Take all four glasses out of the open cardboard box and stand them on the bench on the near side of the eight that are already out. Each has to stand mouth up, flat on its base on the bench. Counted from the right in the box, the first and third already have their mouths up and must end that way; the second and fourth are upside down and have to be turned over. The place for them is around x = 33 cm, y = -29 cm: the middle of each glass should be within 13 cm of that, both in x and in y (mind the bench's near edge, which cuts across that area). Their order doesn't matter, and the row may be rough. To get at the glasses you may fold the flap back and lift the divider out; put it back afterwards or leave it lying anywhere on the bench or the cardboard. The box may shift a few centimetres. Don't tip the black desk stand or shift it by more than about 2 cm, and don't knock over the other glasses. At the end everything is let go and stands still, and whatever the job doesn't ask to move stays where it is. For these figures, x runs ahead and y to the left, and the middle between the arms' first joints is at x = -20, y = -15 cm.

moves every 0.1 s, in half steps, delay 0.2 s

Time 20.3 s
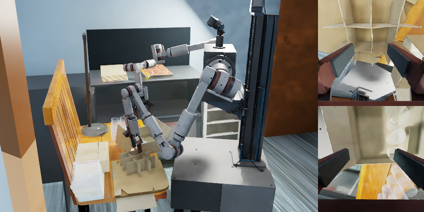C520 R474695697510599493410506457078e501613783 L473700613516598508452501587062e513679572

R458536504506492515500e497484478
R475520506505496507500e498490484
R490506501e499496492
hold
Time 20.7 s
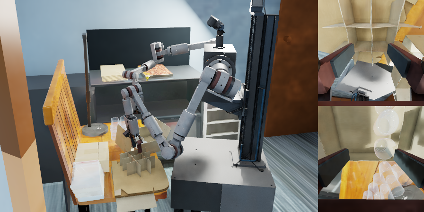C520 R465704697499600499413499451078e500609778 L473700613516598508452501587062e513679572

hold
hold
hold
R497510496500500500467
R497518494500500500467
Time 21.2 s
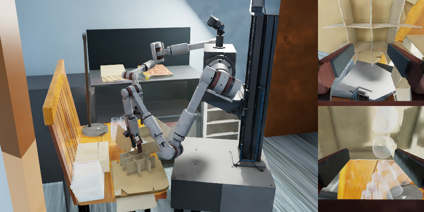C520 R464704697499600499413499451078e500609777 L473700613516598508452501587062e513679572

R497520494500500500460
R497522496500500500473
R498522498500500500486
R500522498
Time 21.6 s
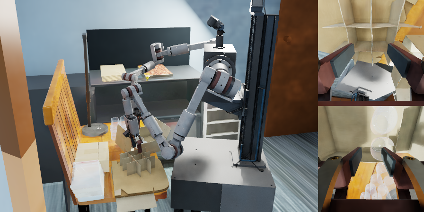C520 R463707696499600499413498451032e500611775 L473700613516598508452501587062e513679572

R500522500
R500522500
R500522500
R502522500
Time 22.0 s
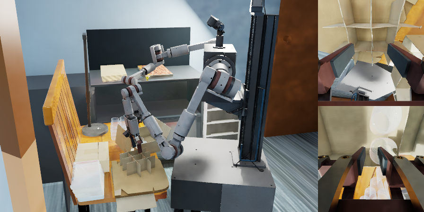C520 R463712696499600499413498451023e500613774 L473700613516598508452501587062e513679573

R502512500500500500476
R500504500500500500476
R500502500500500500488
hold
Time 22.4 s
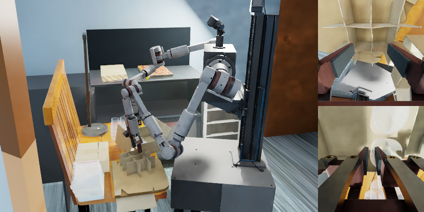C520 R463715696499600499413498451004e501615774 L473700613516598508452501587062e513679573

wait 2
R500488502
R502476502
R502474502e499498506
R502474502e499498506
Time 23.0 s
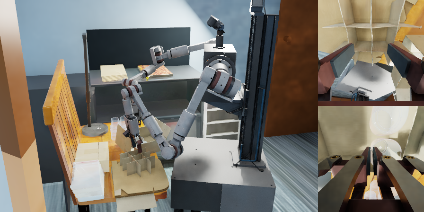C520 R463714696498600499413498451004e500615774 L473700613516598508452501587062e513679573

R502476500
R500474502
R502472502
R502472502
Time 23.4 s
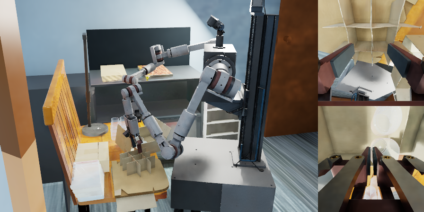C520 R464709696498600499413498451002e500613775 L473700613516598508452501587062e513679573

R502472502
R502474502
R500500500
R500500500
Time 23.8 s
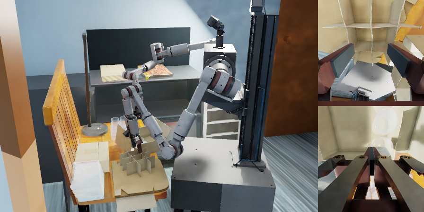C520 R465703696498600499413498451000e500610777 L473700613516598508452501587062e513679573

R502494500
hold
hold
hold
